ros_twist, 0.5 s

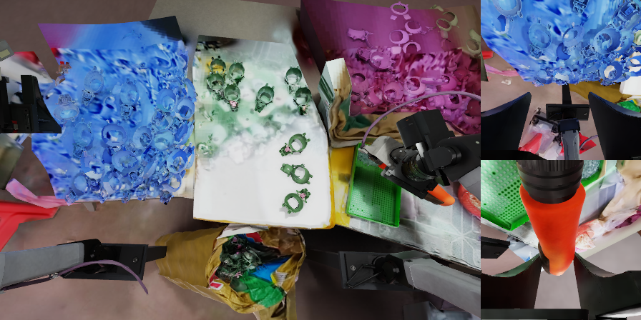R 223 -451 159, 14 -39 -91, 75 -56 36, 46. L 276 448 311, 44 1 -90, 2 -100 0, 87. Camera 74 11 705, 34 1 -94, 3 -100 0

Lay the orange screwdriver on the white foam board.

right_twist: {linear: {x: 0.017, y: 0.106, z: 0.000}, angular: {x: -0.01, y: 0.00, z: 0.51}}
right_gripper: {position: 0.020}
left_twist: {linear: {x: 0.000, y: 0.000, z: 0.000}, angular: {x: 0.00, y: 0.00, z: 0.00}}
left_gripper: {position: 0.087}
